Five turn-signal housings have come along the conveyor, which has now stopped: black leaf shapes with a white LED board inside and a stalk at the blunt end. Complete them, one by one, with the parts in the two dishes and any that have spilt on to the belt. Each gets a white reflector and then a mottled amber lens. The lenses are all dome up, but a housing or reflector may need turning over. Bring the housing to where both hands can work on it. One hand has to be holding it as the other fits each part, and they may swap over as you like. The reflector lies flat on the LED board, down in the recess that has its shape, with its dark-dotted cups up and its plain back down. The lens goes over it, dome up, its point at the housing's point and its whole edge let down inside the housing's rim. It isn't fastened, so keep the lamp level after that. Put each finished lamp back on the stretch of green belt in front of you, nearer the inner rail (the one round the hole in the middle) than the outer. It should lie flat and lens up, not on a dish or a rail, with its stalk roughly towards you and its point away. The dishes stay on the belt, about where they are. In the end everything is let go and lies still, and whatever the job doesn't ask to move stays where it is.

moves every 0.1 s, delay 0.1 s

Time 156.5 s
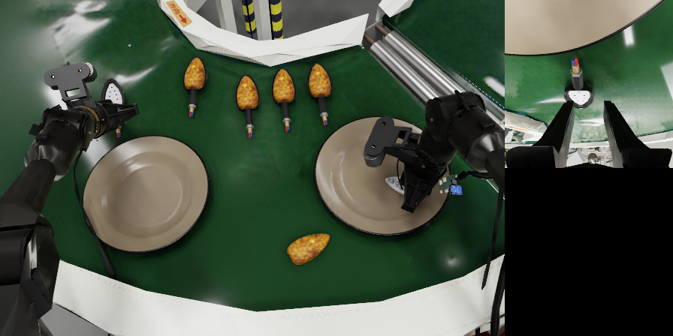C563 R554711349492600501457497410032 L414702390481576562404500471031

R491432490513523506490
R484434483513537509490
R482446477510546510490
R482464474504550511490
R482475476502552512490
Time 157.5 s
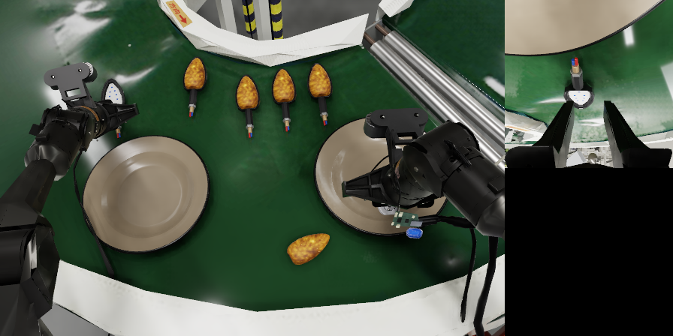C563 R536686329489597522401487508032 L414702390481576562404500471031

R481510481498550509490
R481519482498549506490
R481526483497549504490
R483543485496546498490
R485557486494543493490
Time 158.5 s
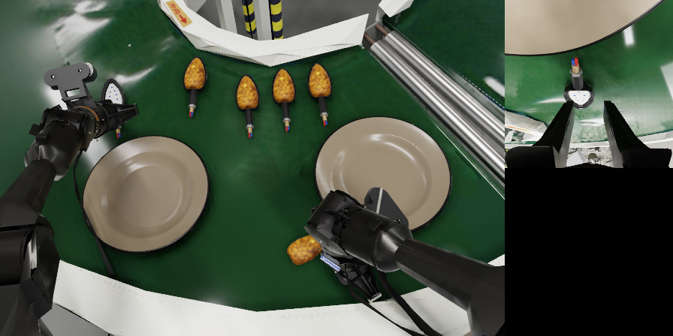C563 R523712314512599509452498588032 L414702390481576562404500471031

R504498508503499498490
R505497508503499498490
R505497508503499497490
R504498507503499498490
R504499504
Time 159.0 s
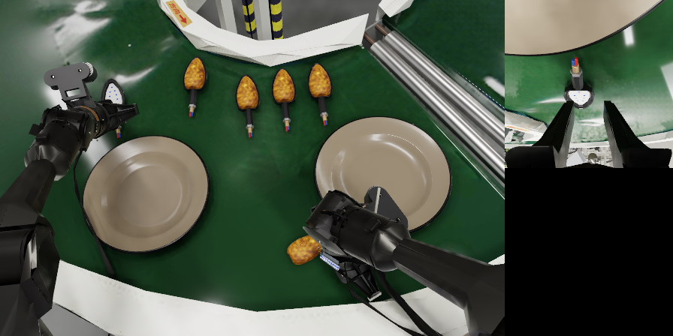C563 R523712315513599510452497588032 L414702390481576562404500471031

R503500501
hold
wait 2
R501504500
R502507500499500499490
R501507500
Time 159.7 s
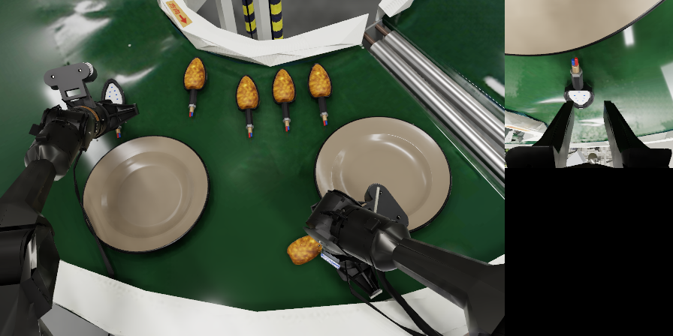C563 R523712316514598512451497587032 L414702390481576562404500471031

R502506499
R502504500500500500515
R501503500500500500515
R501502500500500500510
hold
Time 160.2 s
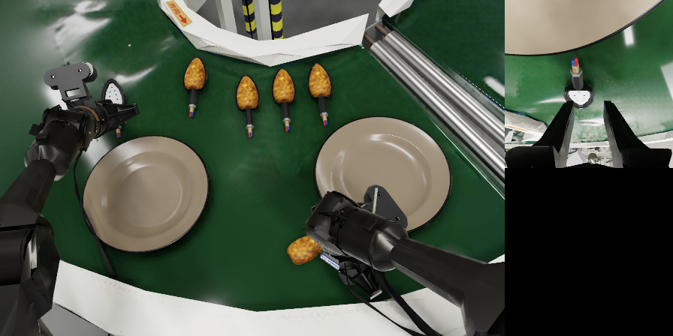C563 R523714316515598511451497587045 L414702390481576562404500471031

R501501500
R501501500
R501489500
R501478500
R501473500498487501500
R499472501496474503500
R498478501493459505500
R496484500491451506500
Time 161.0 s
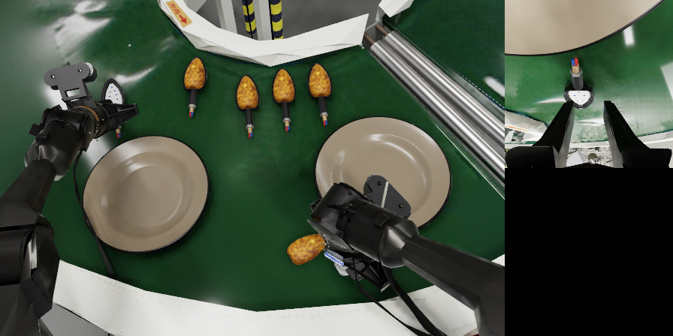C563 R525707317511599510433500575045 L414702390481576562404500471031

R495488500491447506500
R494490500492445507500
R493491500493445508500
R492491500494445510500
R492491500496445511500
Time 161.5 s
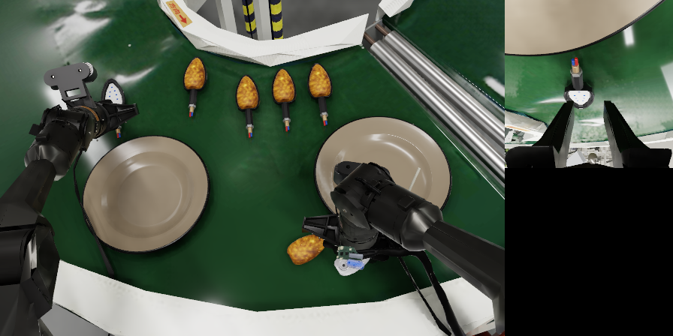C563 R527706317499600500400499509045 L414702390481576562404500471031

R491491500497445513500
R490491500499445514500
R490491500500445515500
R489492499501445516500
R488492499502446517500
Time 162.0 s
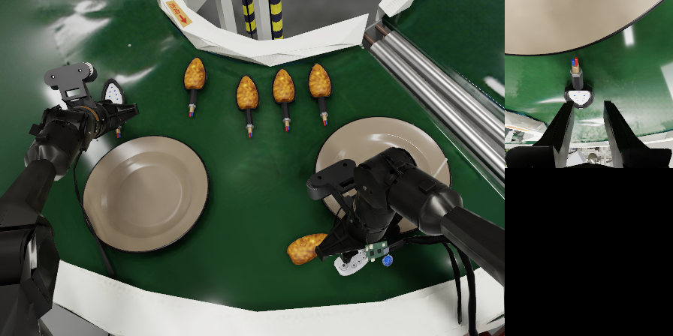C563 R527705319489599492419486444045 L414702390481576562404500471031

R488493499503446518500
R488494498504447519500
R488495498506447520500
R488497497506448521500
R488498496507449521500
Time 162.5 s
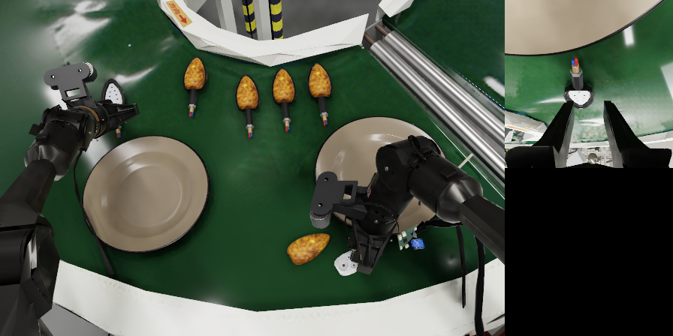C563 R528705321477596484492482402045 L414702390481576562404500471031

R487498496508451522500
R486498496507460520500
R486498496506468518500
R486497495502482513500
R487496496500492509500
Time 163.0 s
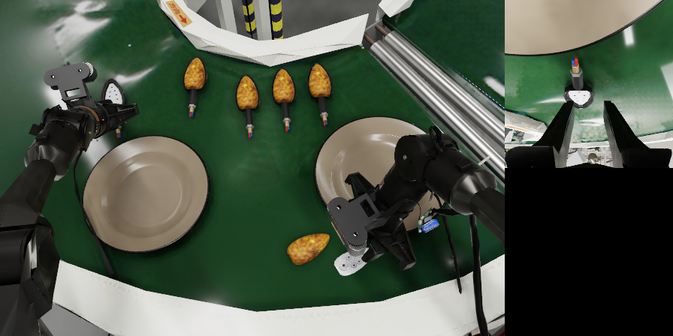C563 R528706321469593479549497413045 L414702390481576562404500471031

R487495496498499507500
R487495496497501507500
R487495495497502506500
R487495495496502506500
R488496496497502505500
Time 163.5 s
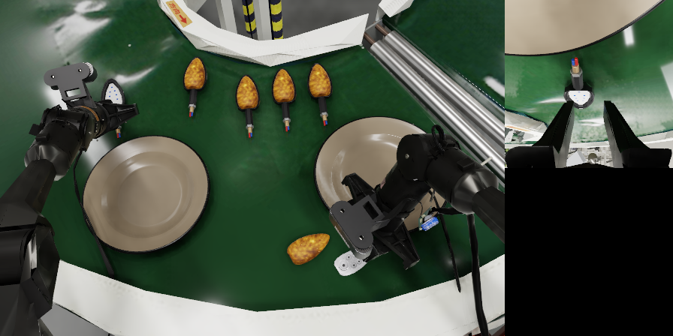C563 R526705321467592479550498413045 L414702390481576562404500471031

R491497497498501504500
R495498498
R498499498
hold
hold
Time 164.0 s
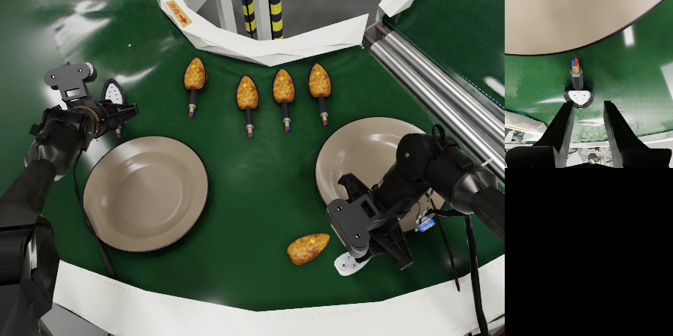C563 R524705321464591478549498413045 L414702390481576562404500471031

hold
R499507494501500501500 L504505504502500500500
R498515488503500502500 L507510508503500500500
R498522489502500501500 L508518509
R497524494500500499500 L507526507
R497516499 L504532504498500499500
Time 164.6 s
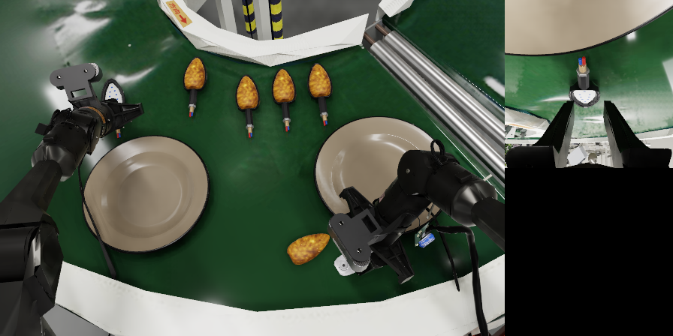C563 R525710317463590478549498413045 L416704392481574565404500472031

R498509501 L502533502496500499500
R499504501 L501523501496500499500
L500514500
L500506500
L500503500
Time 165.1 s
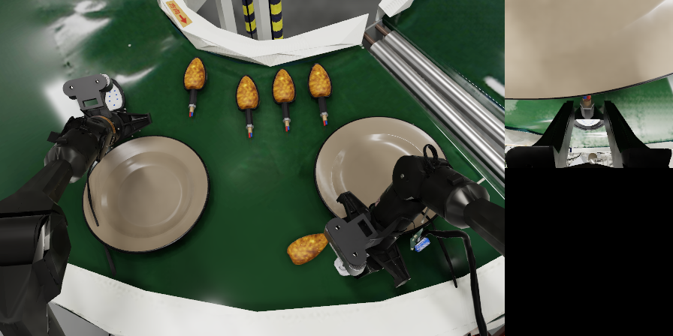C563 R524713317464590477548497413045 L416713392482576563404500472031

L500502500
L500502501
L500502501
hold
hold
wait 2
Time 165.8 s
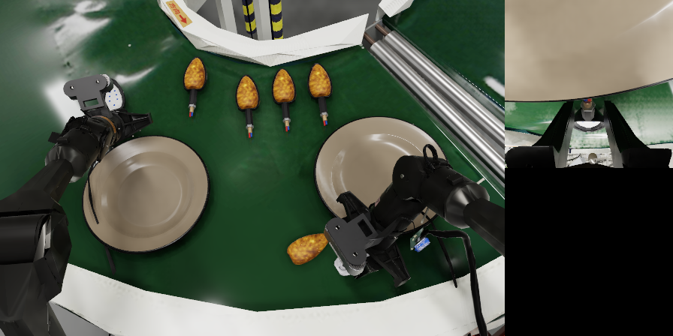C563 R524713317464590477548497413045 L417714393482576562404500472031

hold
hold
hold
hold
hold
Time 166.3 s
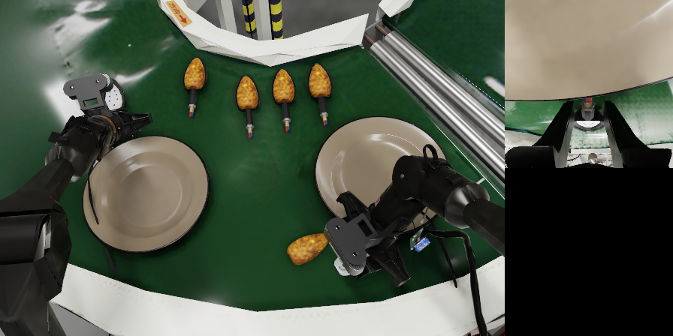C563 R524713317464590477548498413045 L417714393482576562404500472031

R501503500499500500491
R501505499498500499491
R501504498498499499494
R501504498
R502504498
R502503498
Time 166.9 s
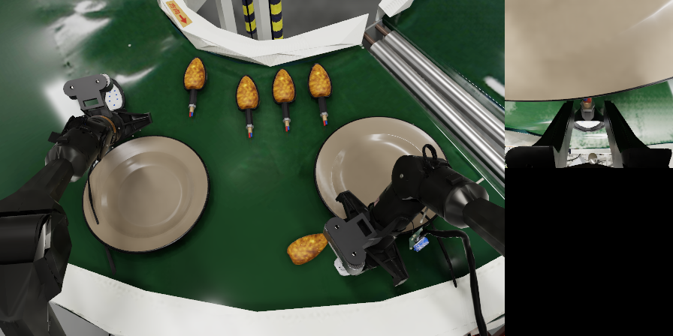C563 R524713317463590478548498413036 L417714393482576562404500472031

R502503498498499499487 L500500500500500500470
R502503498498499499487 L500500500500500500470
R502503497499500499492 L500500500500500500484
R502503497499499499493 L500500500500500500487
R502503497499500499493 L500500499500500500487
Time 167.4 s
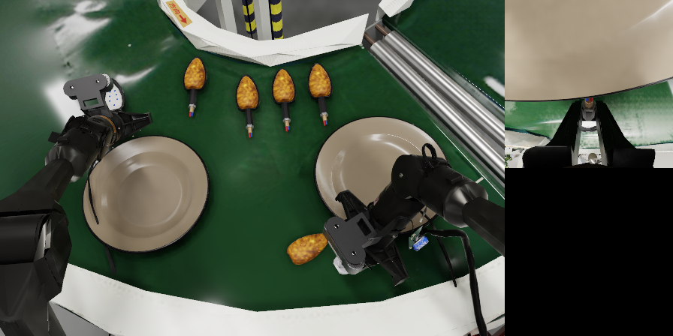C563 R523713318463590478549498413032 L417714393482576562404500472014

R502503498 L500500500500500500487
R502503498 L503487498
R502503498 L506474496501501500490
R502503498 L528465485499512501490
R502503498 L548457476499522501490
R500491500500500500490 L564463469499532501490
R498481502501501500490 L570475464498536502490
